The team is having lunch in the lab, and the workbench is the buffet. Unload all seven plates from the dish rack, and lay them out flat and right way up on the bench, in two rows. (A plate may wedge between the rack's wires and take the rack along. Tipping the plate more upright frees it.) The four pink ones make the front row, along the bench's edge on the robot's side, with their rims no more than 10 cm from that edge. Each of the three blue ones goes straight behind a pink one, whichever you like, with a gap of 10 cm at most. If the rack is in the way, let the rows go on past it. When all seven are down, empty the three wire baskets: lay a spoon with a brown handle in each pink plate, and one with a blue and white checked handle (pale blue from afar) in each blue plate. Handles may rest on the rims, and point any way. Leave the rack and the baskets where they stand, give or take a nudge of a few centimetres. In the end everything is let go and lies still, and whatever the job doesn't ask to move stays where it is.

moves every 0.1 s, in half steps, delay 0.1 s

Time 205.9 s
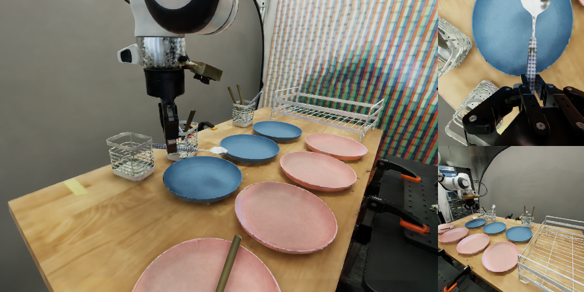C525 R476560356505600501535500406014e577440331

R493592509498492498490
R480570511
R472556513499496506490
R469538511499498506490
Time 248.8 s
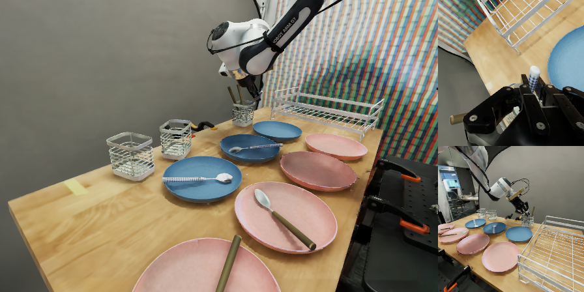C525 R542550480549568554527547416012e590447377

R516462487
R521446482
R526420475
R529402469
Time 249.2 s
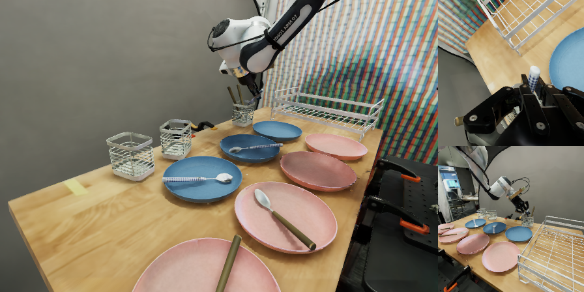C525 R543547481549569554526548416012e591444376

R534384462
R540372457
R541376453495500495490
R541382451493500495490
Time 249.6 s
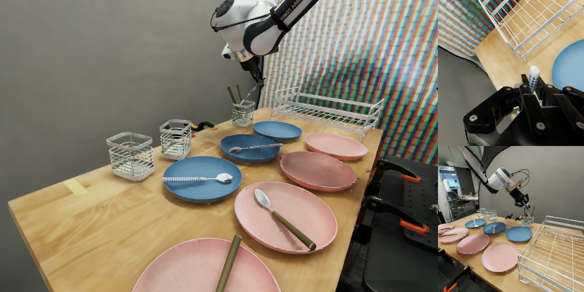C525 R545531480548568555525549417012e595436372

R533420456493500495490
R528454461493500495490
R523482466491500495490
R521496468491500495490
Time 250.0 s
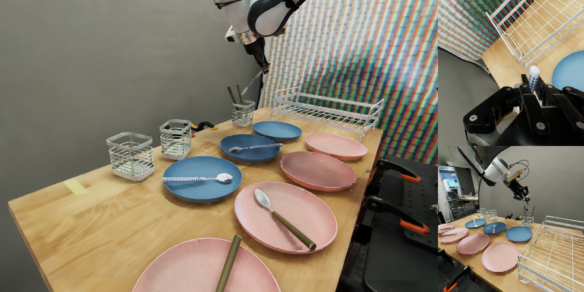C525 R547521478548568556526550417012e599430369

R518496471493500495490
R516492473493500497490
R512490476493500497490
R509490482
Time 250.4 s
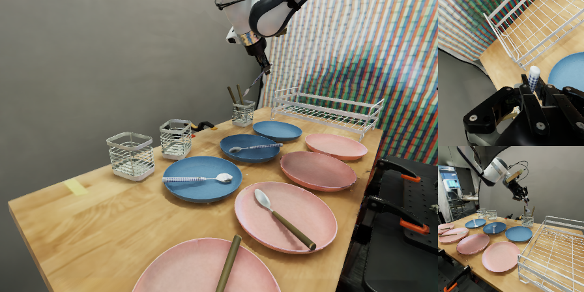C525 R548522475549568555527548416012e599429368

R507492491
R504498497
hold
R501504504
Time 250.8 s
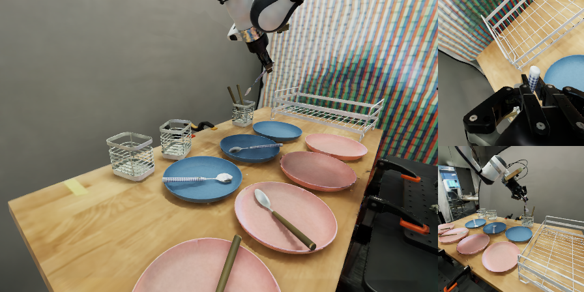C525 R549520474549569553527546415012e600427367

R499504504
R497502505
R494502503
R494502503
R494502503
R497502505
R497502505
R497502505
R497502505
R497502505
R505492493504508510490
R513482482507514517490
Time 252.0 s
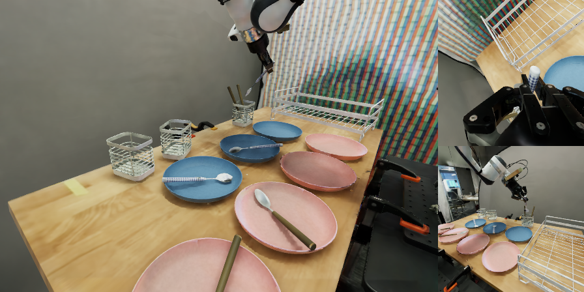C525 R550520474549569553526546415012e601427367

R529494457511524531490
R546506432514532538490
R564534408516538546490
R574554395516542550490
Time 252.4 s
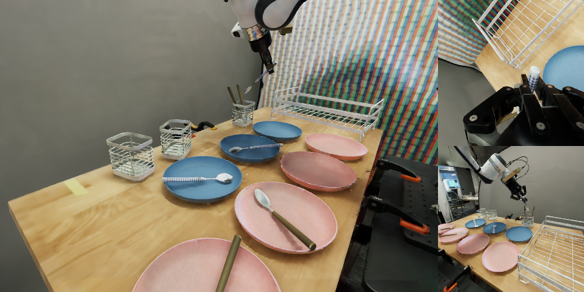C525 R552522469545573551507554416012e604423365

R577572390517544554490
R577582390517544554490
R572590395517544554490
R567592402519544554490
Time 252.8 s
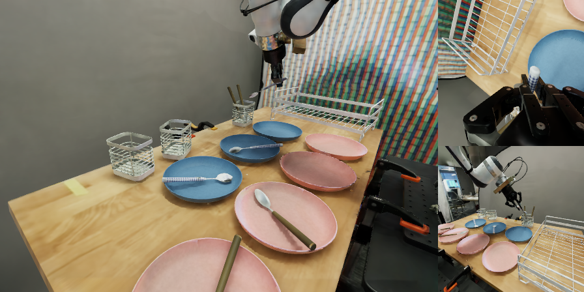C525 R560535457536581547473557423012e610417361

R559596413521542551490
R552600421521542551490
R542602432518538548490
R533604444515534542490
